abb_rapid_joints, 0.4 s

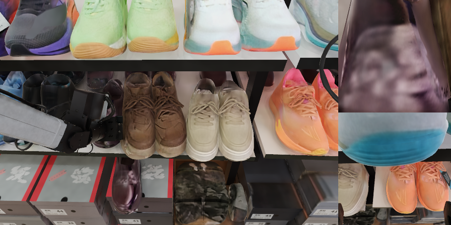R joints -18 51 65 -49 -15 -9, 274 -352 301, 83 1 -56, 0 -100 -1, 98. L joints -21 102 43 18 -15 -15, 415 197 33, 76 -2 -65, 0 -100 2, 80. Camera -75 -16 546, 73 4 -68, 3 -100 -2
T_ROB_R: MoveAbsJ [-18.1,51.4,64.9,-48.7,-15.3,-9.4], vmax, fine, tool0;
T_ROB_R: g_MoveTo 98.2;
T_ROB_L: MoveAbsJ [-21.1,102.3,42.6,17.8,-15.0,-14.6], vmax, fine, tool0;
T_ROB_L: g_MoveTo 79.5;

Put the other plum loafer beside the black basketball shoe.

T_ROB_L: MoveAbsJ [-28.2,80.2,32.9,-5.6,-20.4,-22.4], vmax, fine, tool0;
T_ROB_L: g_MoveTo 85.9;
